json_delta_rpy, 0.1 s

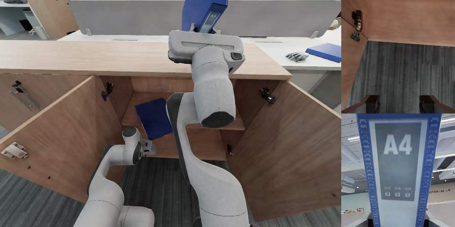R 384 -32 1073, 90 8 42, 13 -99 -10, 37. L 334 250 370, 7 -4 -100, 5 -100 4, 44. Camera -59 38 1168, 70 4 -71, 5 -100 0

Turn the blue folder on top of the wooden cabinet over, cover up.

{"right": {"position": {"x": 0.0, "y": -1.3, "z": -0.1}, "rotation": {"roll": -2.7, "pitch": -0.5, "yaw": -0.1}, "grip": 0.00}, "left": {"position": {"x": 1.0, "y": -0.1, "z": 14.8}, "rotation": {"roll": -1.4, "pitch": -2.1, "yaw": 1.2}, "grip": 0.57}}
